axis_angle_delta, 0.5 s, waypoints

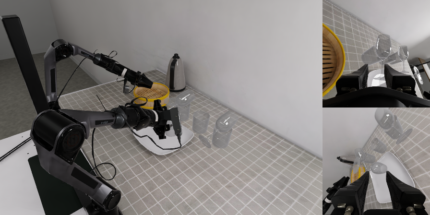R 332 -189 186, 79 28 -55, -28 -62 -73, 40. L 457 128 171, 60 -70 -39, -25 -62 74, 31. Camera -98 -715 684, 50 67 -54, 80 -60 1

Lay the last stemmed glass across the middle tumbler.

right position: 0.9 3.5 -0.2; rotation: -0.70 -0.48 0.52 35.6; gripper: 4.1
left position: 0.0 0.0 0.0; gripper: 3.2
